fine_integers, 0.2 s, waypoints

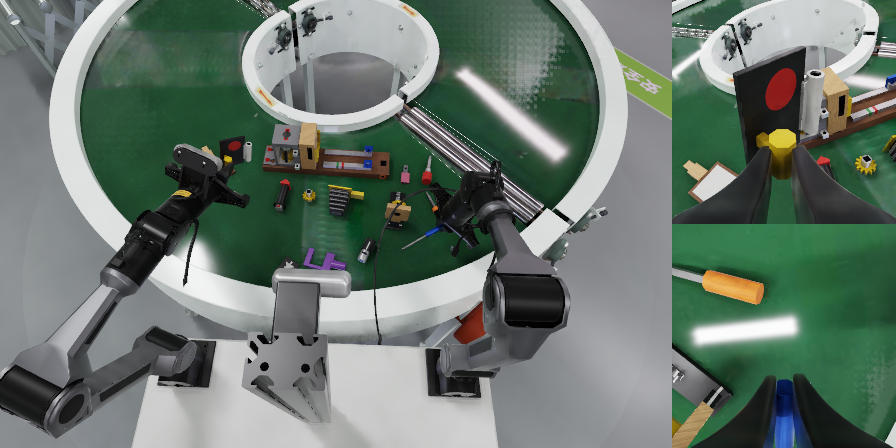R 308 -279 88, 17 7 -98, -83 -53 -18, 11. L 323 195 267, 88 -24 -40, -33 -93 -15, 13. Camera -145 -39 921, 47 1 -88, 4 -100 1
30840,-27916,8799,-26241,14493,-1719,1110,32312,19534,26669,25196,-5601,16916,1321

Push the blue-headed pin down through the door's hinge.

31378,-28896,10799,-26910,12246,-4621,0,36423,16687,24669,24651,-6868,17736,0
